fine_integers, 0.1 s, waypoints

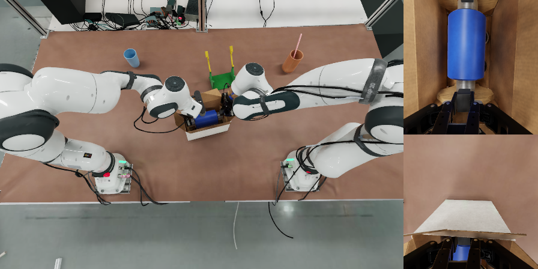R 267 -100 135, -4 23 -97, -97 -26 -3, 25. L 220 90 136, 1 -6 -100, -96 -27 1, 25. Camera -151 9 1051, 30 1 -95, -1 -100 -1
26683,-9968,13473,-23619,18039,2483,2469,22046,8997,13574,24641,-18743,656,2493

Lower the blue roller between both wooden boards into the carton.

26494,-9843,12999,-23822,18009,2498,4,21544,8933,12867,24688,-18930,422,28
